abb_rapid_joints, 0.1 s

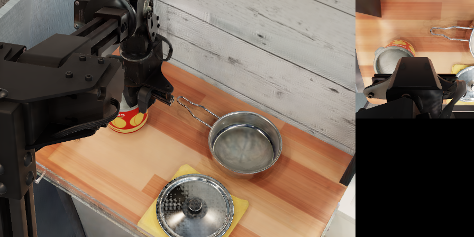R joints 25 26 9 0 56 23, 309 149 61, 1 -1 -100, 6 -100 1, 7. Camera 2 -137 628, 45 33 -83, 59 -80 0
MoveAbsJ [24.9,25.6,8.6,-0.4,56.2,22.6], vmax, fine, tool0;
g_MoveTo 7.2;

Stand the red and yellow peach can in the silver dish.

MoveAbsJ [24.8,23.2,6.9,-0.3,60.4,22.5], vmax, fine, tool0;
g_MoveTo 0.0;
